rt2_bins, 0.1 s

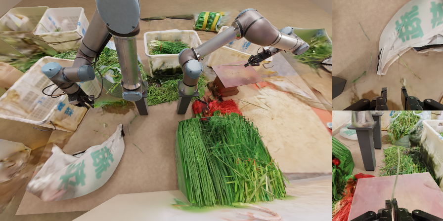R 236 -787 443, -10 74 -67, 99 13 0, 5. L -186 510 462, -8 -3 -100, -30 95 0, 26. Camera -593 19 1147, 47 -4 -88, -4 -100 3

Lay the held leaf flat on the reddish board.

0 127 123 114 128 128 128 255 127 128 105 129 128 143 177
